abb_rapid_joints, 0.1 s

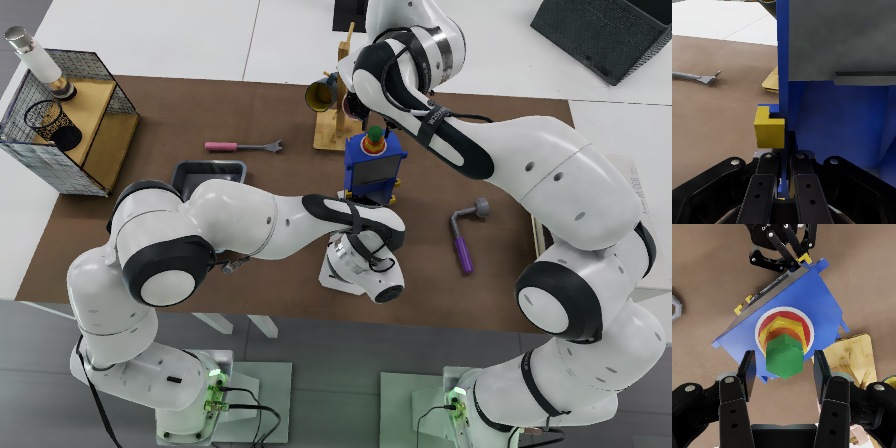R joints 5 16 33 -77 -8 90 -123, 525 -53 327, -2 -1 -100, 33 94 -2, 49. L joints -14 27 -51 -125 99 99 -138, 484 -3 90, 89 28 -35, 30 -95 -1, 6. Camera -40 12 1045, 41 1 -91, 6 -100 1
T_ROB_R: MoveAbsJ [5.3,15.7,33.2,-76.7,-7.6,89.6,-122.7], vmax, fine, tool0;
T_ROB_R: g_MoveTo 49.5;
T_ROB_L: MoveAbsJ [-14.5,26.6,-50.9,-124.8,98.7,99.3,-137.9], vmax, fine, tool0;
T_ROB_L: g_MoveTo 6.5;

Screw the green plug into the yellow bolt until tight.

T_ROB_R: MoveAbsJ [3.8,12.9,33.4,-82.1,-5.9,93.8,-123.4], vmax, fine, tool0;
T_ROB_R: g_MoveTo 49.7;
T_ROB_L: g_MoveTo 0.1;
